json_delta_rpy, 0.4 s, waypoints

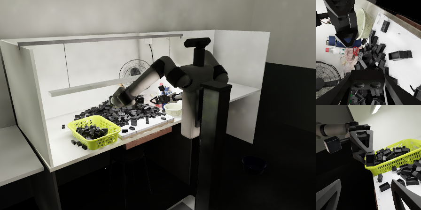R 448 -61 181, 6 99 10, 92 -2 -39, 68. L 453 65 179, 13 -89 -44, -34 37 -86, 41. Camera -848 990 753, 72 -60 -34, -64 -77 0

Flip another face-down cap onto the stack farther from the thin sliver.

{"right": {"position": {"x": 1.8, "y": 10.4, "z": 1.6}, "rotation": {"roll": 0.3, "pitch": 0.0, "yaw": -0.2}, "grip": 0.77}, "left": {"position": {"x": -5.6, "y": -20.0, "z": 8.2}, "rotation": {"roll": -6.9, "pitch": 1.3, "yaw": 0.0}, "grip": 0.40}}
